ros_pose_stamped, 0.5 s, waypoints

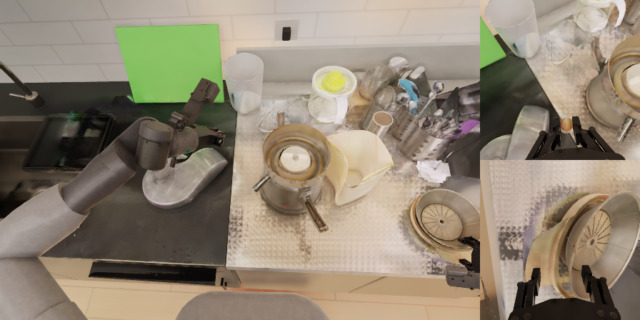R 316 -549 55, 58 8 -81, 80 11 59, 55. L 540 127 300, 62 -33 -71, -47 -88 0, 16. Camera 99 3 911, 50 9 -86, 5 -100 -7
right_pose: {position: {x: 0.3158, y: -0.5486, z: 0.0550}, orientation: {x: 0.624, y: 0.718, z: 0.232, w: 0.204}}
right_gripper: {position: 0.0545}
left_pose: {position: {x: 0.5396, y: 0.1266, z: 0.2998}, orientation: {x: 0.896, y: -0.223, z: 0.372, w: 0.093}}
left_gripper: {position: 0.0164}

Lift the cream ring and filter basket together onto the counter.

right_pose: {position: {x: 0.3171, y: -0.5366, z: 0.0690}, orientation: {x: 0.671, y: 0.673, z: 0.220, w: 0.219}}
right_gripper: {position: 0.0122}
left_pose: {position: {x: 0.5398, y: 0.1265, z: 0.3005}, orientation: {x: 0.896, y: -0.223, z: 0.371, w: 0.094}}
left_gripper: {position: 0.0000}
